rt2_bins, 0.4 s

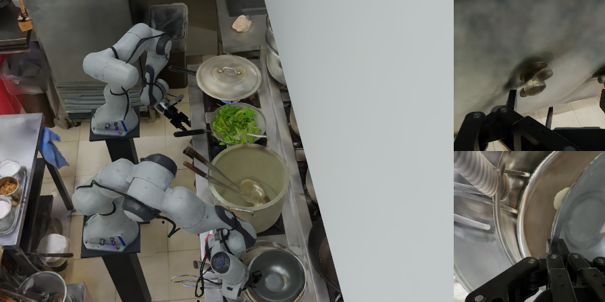R 504 -579 131, 36 10 -93, 89 25 37, 5. L 311 494 -164, 68 -58 -45, -35 -79 50, 88. Camera 321 -1318 1968, 7 61 -79, 99 -11 0

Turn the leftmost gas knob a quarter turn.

0 128 128 128 128 128 129 123 128 128 128 128 128 128 0
